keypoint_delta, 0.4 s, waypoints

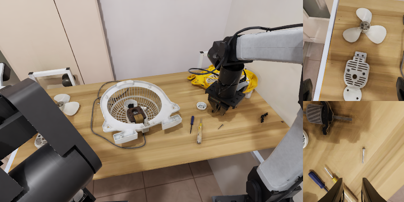R 218 459 432, 6 100 7, 68 1 -73, 22. L -386 340 354, -19 75 63, 95 -1 30, 97. Camera 538, -2 68 73, 100 4 0

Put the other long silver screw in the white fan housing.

R521517492499500500501499490 L500500500504500501496500498
